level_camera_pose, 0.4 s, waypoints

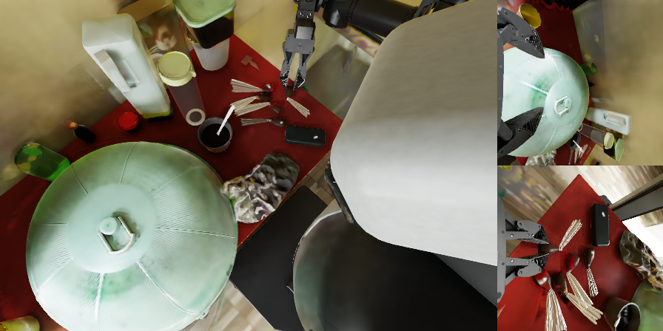R 134 711 499, -8 87 -49, -99 0 16, 19. L -309 456 -132, -31 58 75, 92 -1 39, 92. Camera 743, 0 95 31, 100 0 0
R533678375492587451401500516019 L423614217469558575592499539092

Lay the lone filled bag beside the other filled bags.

R533681375492587451401500516007
